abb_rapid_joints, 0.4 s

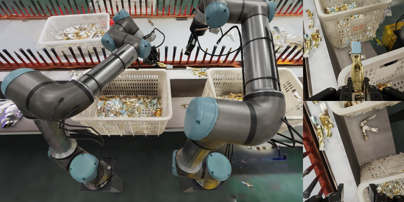R joints 82 -87 72 -77 -79 -82, 532 -194 437, 6 19 -98, -96 28 0, 45. L joints 59 -76 82 -105 -126 -104, 521 -38 348, -19 -57 -80, -94 34 -2, 20. Camera -152 -1 977, 56 0 -83, -1 -100 0
T_ROB_R: MoveAbsJ [82.1,-87.2,72.5,-77.4,-78.9,-81.8], vmax, fine, tool0;
T_ROB_R: g_MoveTo 44.6;
T_ROB_L: MoveAbsJ [59.1,-76.4,82.5,-105.4,-126.4,-103.6], vmax, fine, tool0;
T_ROB_L: g_MoveTo 20.2;

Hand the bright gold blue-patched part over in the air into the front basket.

T_ROB_R: MoveAbsJ [80.4,-87.3,71.5,-75.9,-78.8,-83.4], vmax, fine, tool0;
T_ROB_R: g_MoveTo 44.9;
T_ROB_L: MoveAbsJ [64.4,-84.9,105.2,-107.8,-124.6,-84.6], vmax, fine, tool0;
T_ROB_L: g_MoveTo 0.2;
